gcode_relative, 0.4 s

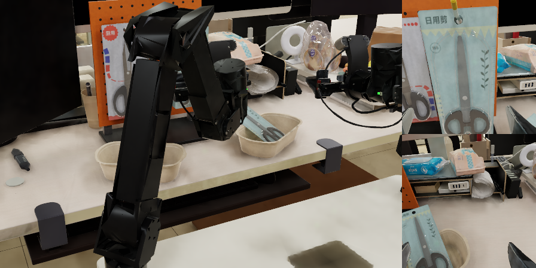R 265 -269 170, 99 3 -13, 1 -100 -10, 88. L 371 -6 190, 99 -10 10, -10 -99 -2, 89. Camera -582 487 517, 81 -42 -40, -46 -89 0

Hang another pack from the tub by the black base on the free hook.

T1 G91 G1 X0.0 Y0.0 Z0.0 A0.0 B0.0 C0.0 S89.4
T2 G91 G1 X-2.7 Y29.0 Z-26.6 A3.8 B13.6 C-7.3 S89.4
